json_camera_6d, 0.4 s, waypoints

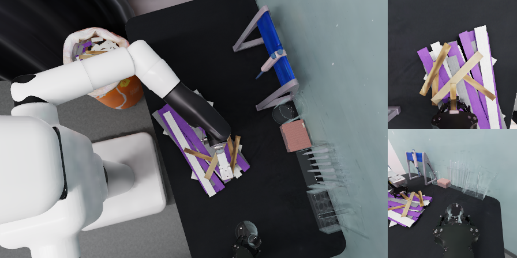R 201 385 965, 62 -69 38, 77 63 -10, 39. L 81 42 1122, 6 13 99, -95 31 2, 17. Camera 1154, 0 -16 -99
{"right": {"position": [0.201, 0.385, 0.965], "rotation": [0.169, -0.351, -0.921, 0.767, 0.634, -0.101], "gripper": 0.039}, "left": {"position": [0.081, 0.042, 1.122], "rotation": [0.304, 0.942, -0.143, -0.951, 0.310, 0.020], "gripper": 0.017}}

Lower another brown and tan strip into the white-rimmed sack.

{"right": {"position": [0.201, 0.385, 0.965], "rotation": [0.170, -0.350, -0.921, 0.767, 0.634, -0.099], "gripper": 0.000}, "left": {"position": [0.080, 0.042, 1.122], "rotation": [0.303, 0.942, -0.141, -0.951, 0.309, 0.018], "gripper": 0.015}}
